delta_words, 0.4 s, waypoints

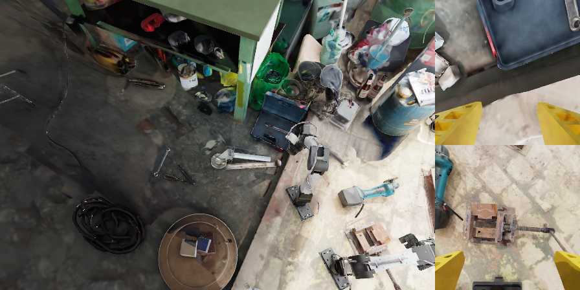R 921 1401 136, 41 90 17, 40 -1 -92, 94. L 510 1693 807, -14 97 21, 71 -5 70, 56. Camera 1775, 0 90 44, 100 0 0

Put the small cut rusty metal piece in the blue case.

R right 0 tipaway 0 L right 112 up 25 near 107 tipaway 1 cw 12 tipleft 2 open 4
